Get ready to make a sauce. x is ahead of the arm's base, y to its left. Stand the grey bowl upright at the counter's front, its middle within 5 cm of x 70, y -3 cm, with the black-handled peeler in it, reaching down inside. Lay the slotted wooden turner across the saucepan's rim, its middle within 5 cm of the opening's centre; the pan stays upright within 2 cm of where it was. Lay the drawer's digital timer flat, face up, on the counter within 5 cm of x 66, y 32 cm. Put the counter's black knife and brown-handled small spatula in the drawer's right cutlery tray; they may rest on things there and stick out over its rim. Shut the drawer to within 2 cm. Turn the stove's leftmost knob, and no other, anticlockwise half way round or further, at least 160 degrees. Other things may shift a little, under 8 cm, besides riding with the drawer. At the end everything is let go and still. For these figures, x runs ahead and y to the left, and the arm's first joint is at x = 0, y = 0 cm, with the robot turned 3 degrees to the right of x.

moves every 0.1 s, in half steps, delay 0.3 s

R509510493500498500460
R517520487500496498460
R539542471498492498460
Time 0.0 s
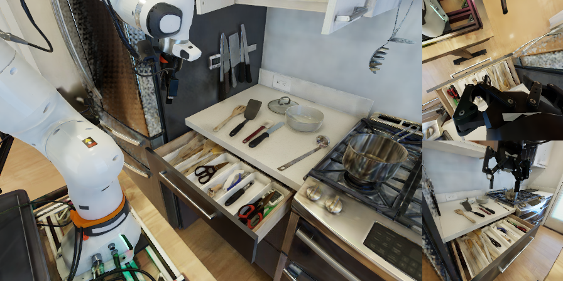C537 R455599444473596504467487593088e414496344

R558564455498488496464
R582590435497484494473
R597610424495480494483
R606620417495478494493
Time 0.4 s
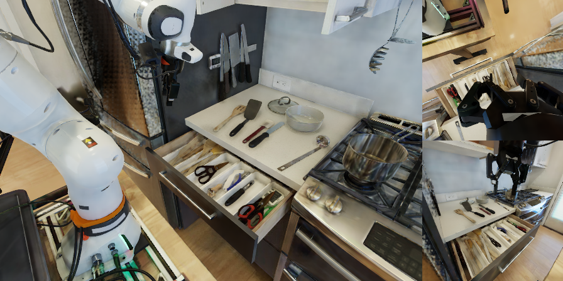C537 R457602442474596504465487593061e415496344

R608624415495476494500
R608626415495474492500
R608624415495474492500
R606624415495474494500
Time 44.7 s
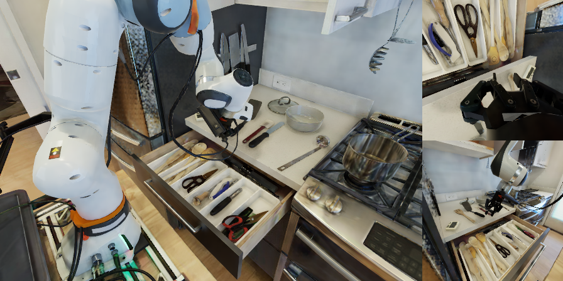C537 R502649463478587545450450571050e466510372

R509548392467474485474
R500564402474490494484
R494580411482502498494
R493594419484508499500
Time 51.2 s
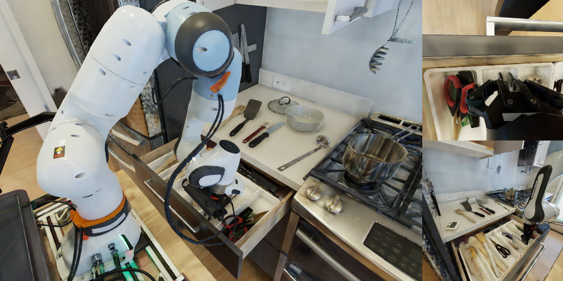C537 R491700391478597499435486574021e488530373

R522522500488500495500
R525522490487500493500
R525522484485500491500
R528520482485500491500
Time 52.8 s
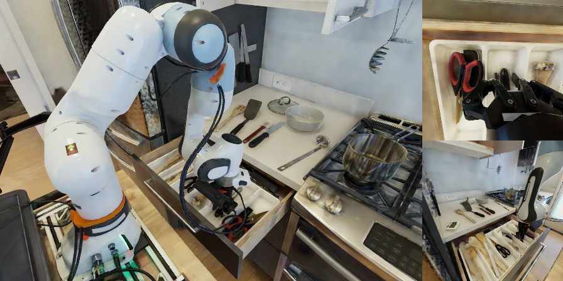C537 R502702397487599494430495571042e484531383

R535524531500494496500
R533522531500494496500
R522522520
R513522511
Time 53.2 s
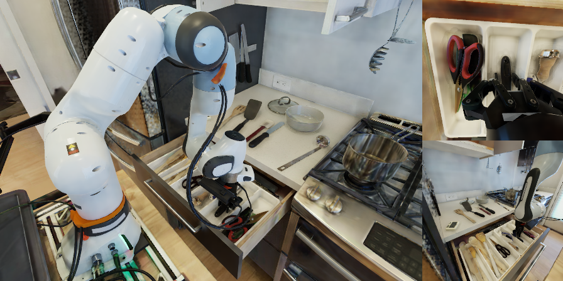C537 R508702402491599496429496570042e484532385

R506524504
R502524502
R502524500498498502460
R502524500498498502460
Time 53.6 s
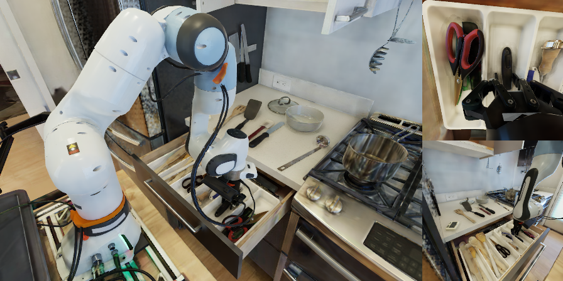C537 R511702405493600497428497569042e484533385

R502522500498498502461
R502516500498498502471
R502514500498498500472
R502514500498498500472
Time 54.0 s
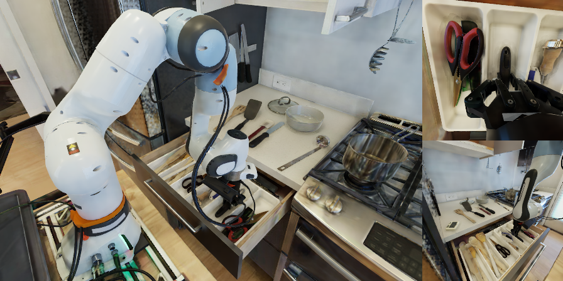C537 R511703405492600497428496569029e485534386

R502514500498498500472
R502514500
R502514500
R502514500
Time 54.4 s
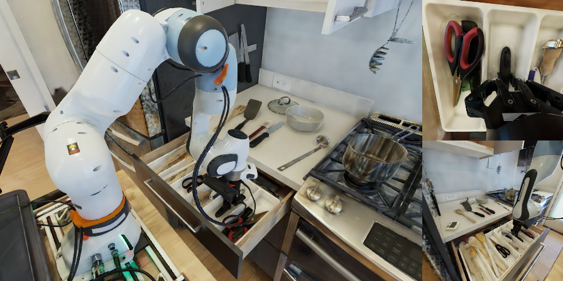C537 R511703405492600496428496569028e485534386

R502514500
R502514500
R502514500
R502514500
R502514500
R502514500
R502514500
R502514500
R502514500
R498494496
R495474494
R491438489
R487402485
R489360487500510496490
R491328489503520492490
R493306493503530488490
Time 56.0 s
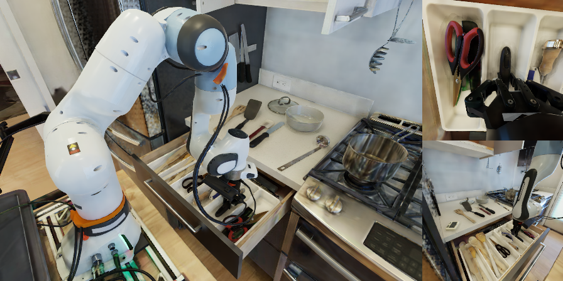C537 R511701405491600496427496569028e483532385

R492296495503534488490
R507300511505538486490
R520308528507540487490
R546338552511542485490
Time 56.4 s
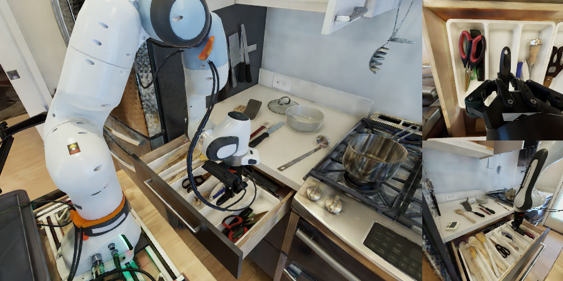C537 R513683406494600497432498573028e473518379

R568364570513542483490
R589396584513540483490
R604420593513538485490
R614436600511536487490
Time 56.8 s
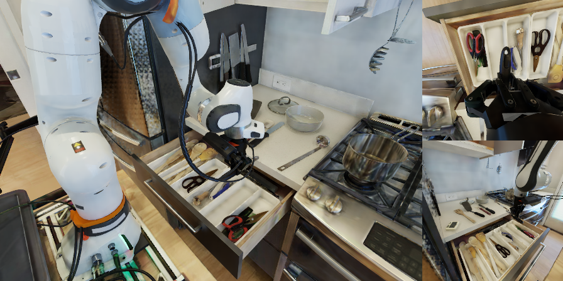C537 R518660411501600500444501583028e457505371

R622446603511536487490
R629458607511534487490
R633466610509532487490
R637478614512530483490
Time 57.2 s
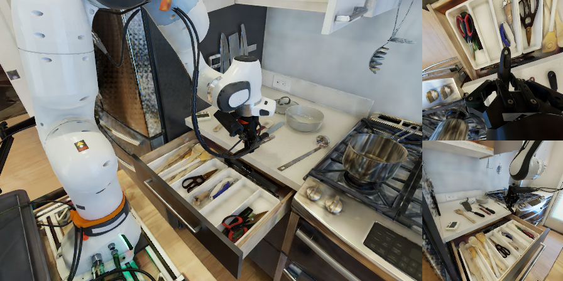C537 R534643426511599507461498592028e454504371

R639486616516528479490
R640496618518526477490
R644502619518524475490
R648504621518524475490
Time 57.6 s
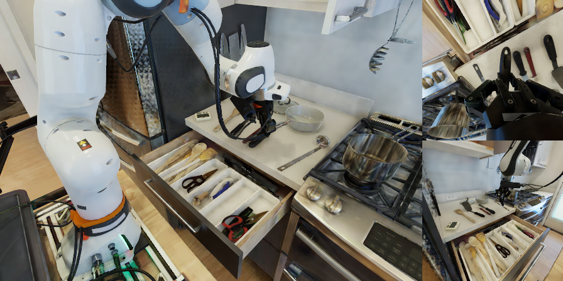C537 R552636443520597512475494597028e460509378

R650506623520522474490
R652506625520522474490
R652506627521522472490
R652504627521522472490
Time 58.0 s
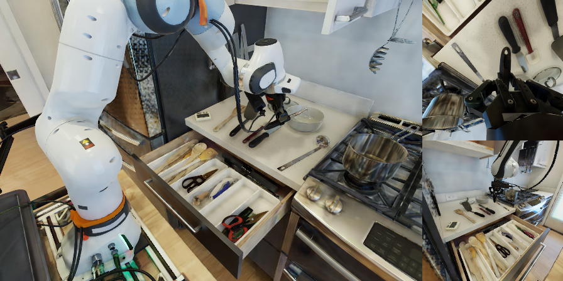C537 R568635457530594516484488598028e467517386

R651504629521522472490
R636504618520518474490
R621506605518516477490
R592506578513512483490
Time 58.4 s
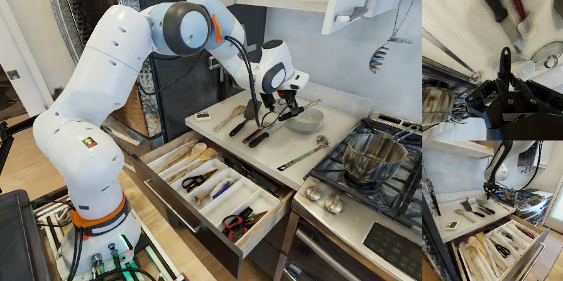C537 R587635474542588521492481598028e474532397

R569504558511510489490
R543500536507508493490
R528498521506506497490
R519496510504504498490
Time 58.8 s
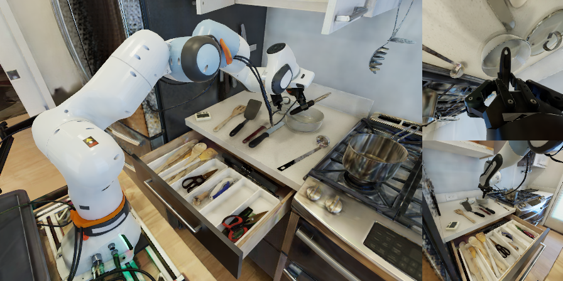C537 R604635489554581524497474596028e481553404

R514496503
R510498501
R508500499504504502490
R506502497
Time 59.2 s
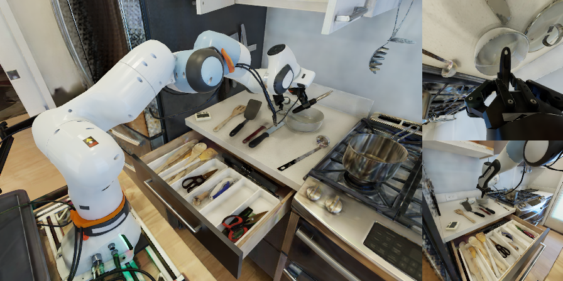C537 R607635493557579524497473596028e482560405

R504502496
hold
hold
hold
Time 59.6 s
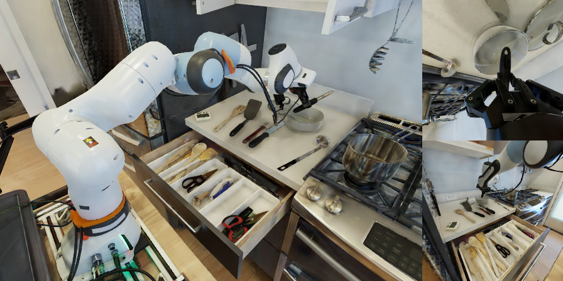C537 R608635493557579524499472596028e483562405

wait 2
R503514506
R509528513502500498490
R513544513
R515554513
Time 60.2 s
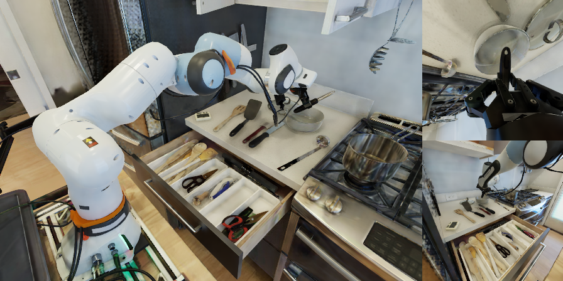C537 R609635492557579524500471596028e483563405

R513560509
R511558507
R510548505
R510540505
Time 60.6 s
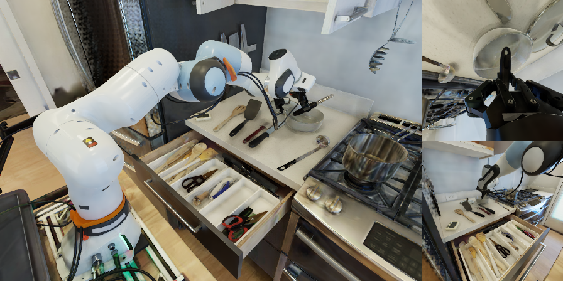C537 R609641493557579524499471596028e484568405

R508522505
R508510505
R506500503
R506496503
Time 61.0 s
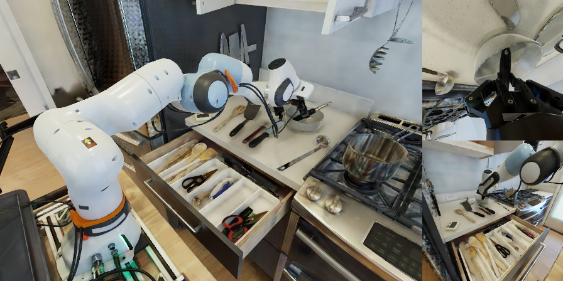C537 R610649494557579524499471596028e485576405

R504496500500500498518
R504498500500500498518
R502500498500500500518
R502502498500500500512
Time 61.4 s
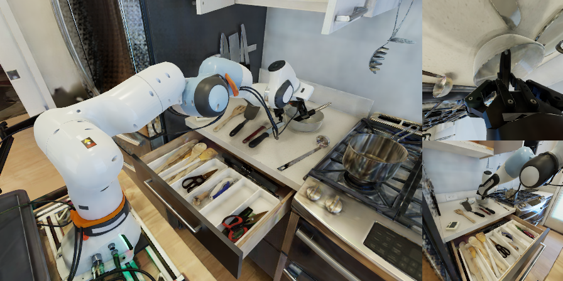C537 R610650494557578525499470596028e486579404

R500504498
R500504498
hold
hold
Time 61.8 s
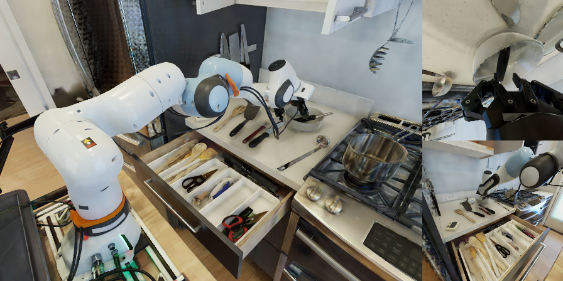C537 R611650494557578525499470595046e486579404

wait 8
R486484495
R475466490
R448442477
R421422467
R384428448
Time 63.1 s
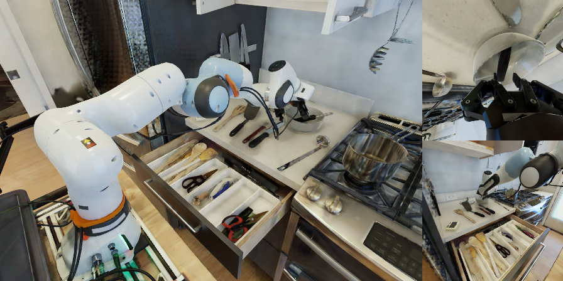C537 R611650494558578525499470595046e485577404

R352452421494502505500
R337518394480494518486
R331584365470488527486
R324626354457468536488
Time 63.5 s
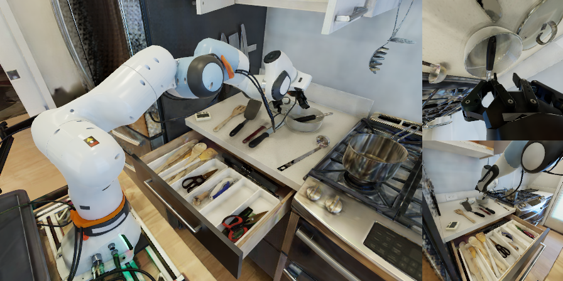C537 R607633499562572531494464593046e481562406

R322624370450450540500
R325580407452434540500
R333536433452426540500
R338514446455422538500
